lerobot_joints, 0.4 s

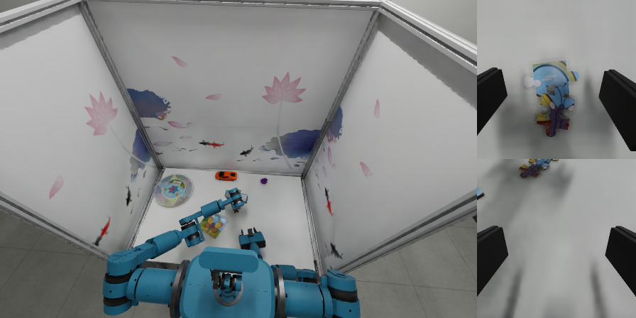R joints 115 -88 2 110 -24 -94 -109, 374 -73 59, 76 19 -63, 25 -97 1, 72. L joints -129 -112 150 -64 -8 89 -52, 585 9 68, 34 -7 -94, -19 -98 1, 71. Camera -83 -29 1294, 65 4 -76, 8 -100 1
{"right_j1.pos": 114.9, "right_j2.pos": -88.3, "right_j3.pos": 2.2, "right_j4.pos": 109.6, "right_j5.pos": -24.4, "right_j6.pos": -94.4, "right_j7.pos": -108.8, "right_grip.pos": 100, "left_j1.pos": -129.5, "left_j2.pos": -112.3, "left_j3.pos": 149.9, "left_j4.pos": -64.2, "left_j5.pos": -8.3, "left_j6.pos": 89.0, "left_j7.pos": -52.5, "left_grip.pos": 99}

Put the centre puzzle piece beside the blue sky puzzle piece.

{"right_j1.pos": 114.9, "right_j2.pos": -88.3, "right_j3.pos": 2.2, "right_j4.pos": 109.6, "right_j5.pos": -24.4, "right_j6.pos": -94.4, "right_j7.pos": -108.8, "right_grip.pos": 100, "left_j1.pos": -128.5, "left_j2.pos": -111.2, "left_j3.pos": 150.9, "left_j4.pos": -65.7, "left_j5.pos": -8.3, "left_j6.pos": 88.3, "left_j7.pos": -50.1, "left_grip.pos": 64}
